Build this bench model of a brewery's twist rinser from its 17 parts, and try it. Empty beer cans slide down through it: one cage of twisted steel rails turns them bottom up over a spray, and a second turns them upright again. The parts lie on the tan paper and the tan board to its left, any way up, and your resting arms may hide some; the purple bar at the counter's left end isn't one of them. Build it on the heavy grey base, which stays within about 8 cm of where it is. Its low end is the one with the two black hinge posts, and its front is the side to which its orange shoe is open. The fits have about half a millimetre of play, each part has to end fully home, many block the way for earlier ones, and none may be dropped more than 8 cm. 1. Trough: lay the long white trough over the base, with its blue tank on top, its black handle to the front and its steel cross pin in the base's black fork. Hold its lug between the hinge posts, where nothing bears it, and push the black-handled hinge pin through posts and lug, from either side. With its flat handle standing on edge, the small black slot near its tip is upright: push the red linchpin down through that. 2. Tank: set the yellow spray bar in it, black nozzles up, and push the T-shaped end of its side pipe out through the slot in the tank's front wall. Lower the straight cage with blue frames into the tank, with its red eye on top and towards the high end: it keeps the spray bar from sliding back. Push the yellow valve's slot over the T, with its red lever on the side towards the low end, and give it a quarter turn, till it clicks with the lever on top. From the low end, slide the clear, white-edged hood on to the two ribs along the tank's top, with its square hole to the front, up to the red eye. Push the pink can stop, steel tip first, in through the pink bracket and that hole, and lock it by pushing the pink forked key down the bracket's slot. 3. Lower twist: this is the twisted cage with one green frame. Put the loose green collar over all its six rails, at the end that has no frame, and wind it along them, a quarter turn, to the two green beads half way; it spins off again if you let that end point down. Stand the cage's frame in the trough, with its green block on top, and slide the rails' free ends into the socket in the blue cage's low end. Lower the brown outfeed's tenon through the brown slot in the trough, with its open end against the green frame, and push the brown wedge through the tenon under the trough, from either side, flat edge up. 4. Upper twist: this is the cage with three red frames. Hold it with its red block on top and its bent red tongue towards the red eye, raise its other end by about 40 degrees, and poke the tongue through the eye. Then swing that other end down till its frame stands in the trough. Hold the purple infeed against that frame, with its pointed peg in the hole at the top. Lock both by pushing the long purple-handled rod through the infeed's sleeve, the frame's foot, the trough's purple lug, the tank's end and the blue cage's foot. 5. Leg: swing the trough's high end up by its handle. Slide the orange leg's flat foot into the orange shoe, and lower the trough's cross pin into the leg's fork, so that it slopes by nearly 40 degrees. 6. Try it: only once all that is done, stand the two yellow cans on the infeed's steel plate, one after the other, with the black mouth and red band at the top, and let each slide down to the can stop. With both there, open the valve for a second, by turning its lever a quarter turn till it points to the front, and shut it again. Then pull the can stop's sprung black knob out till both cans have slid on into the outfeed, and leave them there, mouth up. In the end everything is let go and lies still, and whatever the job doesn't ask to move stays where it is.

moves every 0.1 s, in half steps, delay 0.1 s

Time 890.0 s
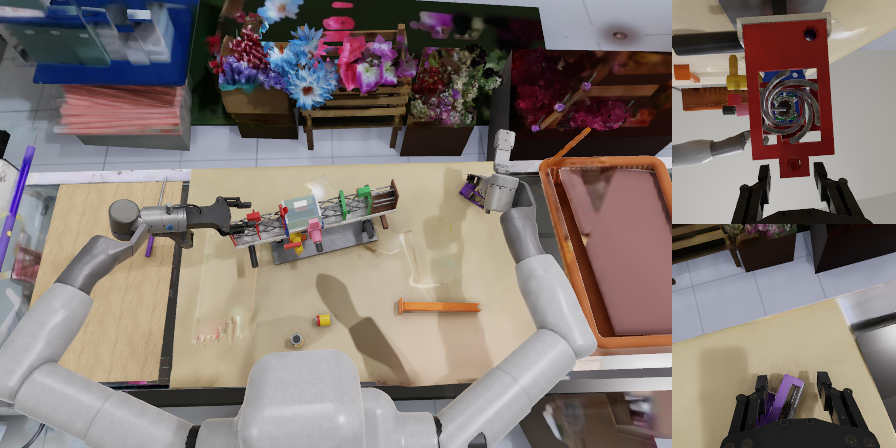C566 R599773407515580559598497479049e601710289 L447733362590538523475500597043e367693271

R498494504
R498494504
R496494503
R496494503502516500500
